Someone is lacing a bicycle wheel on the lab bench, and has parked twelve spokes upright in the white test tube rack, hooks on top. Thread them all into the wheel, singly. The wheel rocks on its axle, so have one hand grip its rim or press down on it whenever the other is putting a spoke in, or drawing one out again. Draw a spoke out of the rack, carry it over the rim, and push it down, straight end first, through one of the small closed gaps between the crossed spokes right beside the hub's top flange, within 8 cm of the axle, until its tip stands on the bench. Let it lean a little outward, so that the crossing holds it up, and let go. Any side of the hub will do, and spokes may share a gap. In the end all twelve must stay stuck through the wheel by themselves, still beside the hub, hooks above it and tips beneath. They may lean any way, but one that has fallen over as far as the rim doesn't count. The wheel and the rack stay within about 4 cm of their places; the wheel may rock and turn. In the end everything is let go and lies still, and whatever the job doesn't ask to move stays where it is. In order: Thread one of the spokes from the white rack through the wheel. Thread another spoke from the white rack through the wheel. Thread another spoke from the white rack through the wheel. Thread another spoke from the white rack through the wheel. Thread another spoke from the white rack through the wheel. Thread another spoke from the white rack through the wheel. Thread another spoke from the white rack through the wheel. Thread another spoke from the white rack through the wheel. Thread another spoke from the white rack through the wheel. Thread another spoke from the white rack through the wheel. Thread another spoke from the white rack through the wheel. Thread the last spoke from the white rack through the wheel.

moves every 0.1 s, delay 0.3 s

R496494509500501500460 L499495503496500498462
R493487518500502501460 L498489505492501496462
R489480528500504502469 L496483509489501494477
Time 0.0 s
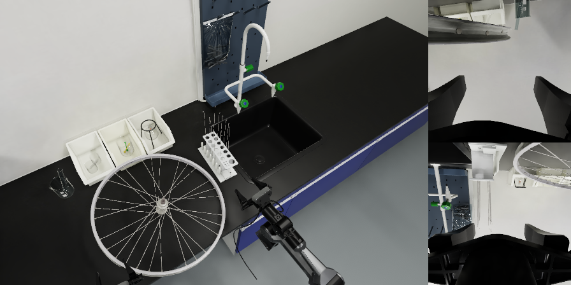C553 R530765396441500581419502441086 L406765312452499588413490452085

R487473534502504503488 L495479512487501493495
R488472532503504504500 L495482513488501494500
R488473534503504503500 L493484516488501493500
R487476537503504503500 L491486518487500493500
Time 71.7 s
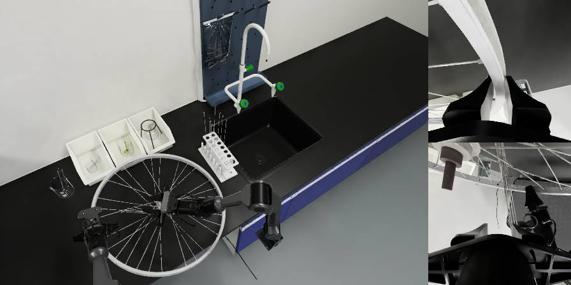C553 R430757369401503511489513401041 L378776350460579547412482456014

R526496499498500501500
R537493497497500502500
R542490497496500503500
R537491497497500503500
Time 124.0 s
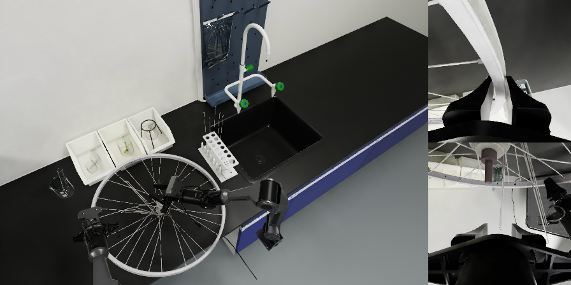C553 R439753384403508524475495403041 L378776350460579547412482456014

R530507531501509500500
R530508532501510499500
R530509531501510498500
R530509531501510498500
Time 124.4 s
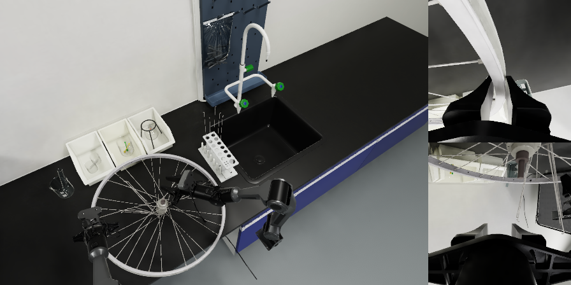C553 R448751392405505532468496405041 L378776350460579547412482456014

R530510532501511499500
R529510533500511499500
R529510533500511498500
R530511533500511498500
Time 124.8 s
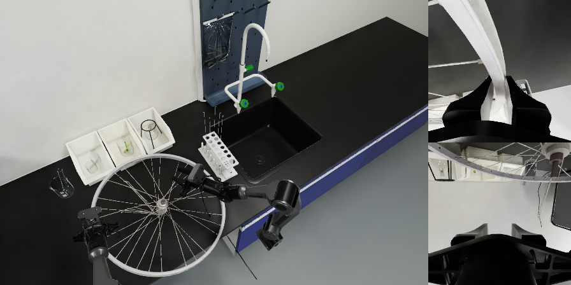C553 R459751403410504543457498410041 L378776350460579547412482456014

R530511532500511498500
R529512531500511498500
R528512531500511498500
R529512531500511498500
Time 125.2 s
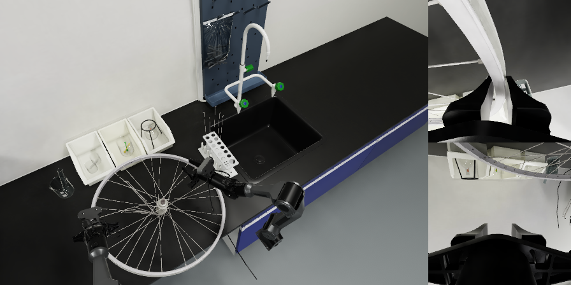C553 R469751414417502555445498417041 L378776350460579547412482456014

R529512531500511498500
R529511532500511498500
R528511532500511497500
R528512531499511497500
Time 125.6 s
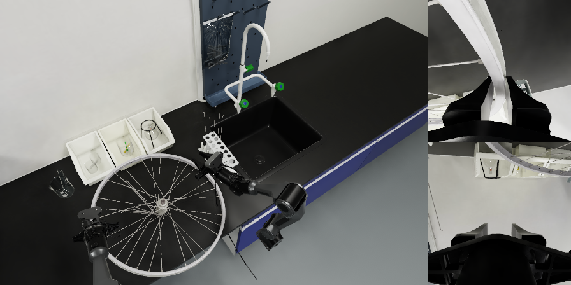C553 R480751425425501566434498425041 L378776350460579547412482456014

R528513531499511498500
R528514532499511498500
R527515533499511498500
R525515535498511497500
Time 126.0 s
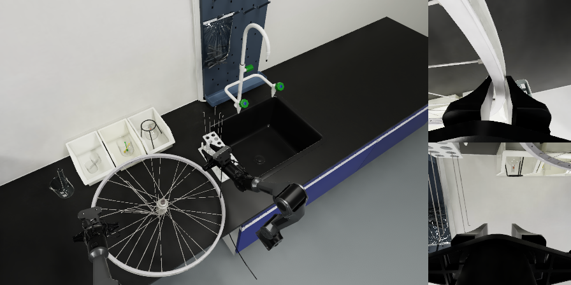C553 R491750435435499576424499435041 L378776350460579547412482456014

R523514537498511498500
R522512537499510498500
R519512539498509499500
R514511538498508499500
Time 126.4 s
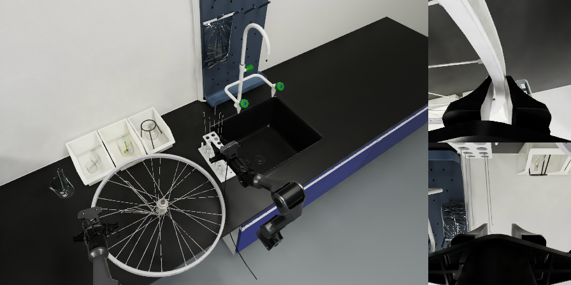C553 R501751446446498584416499446041 L378776350460579547412482456014

R507511529498505499500
R499511524498503499500
R495511521
R493510520
